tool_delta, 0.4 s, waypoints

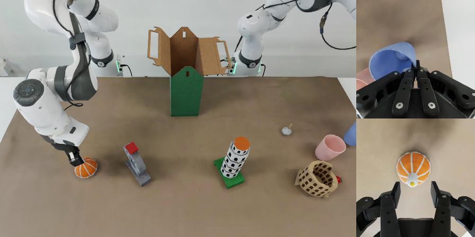R -335 762 375, 1 100 1, 48 1 -88, 51. L 777 763 494, -9 99 6, 96 10 -25, 5. Camera 878, 2 81 58, 100 -2 0

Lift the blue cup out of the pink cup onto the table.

R500500500500500500499 L494507526503497502495
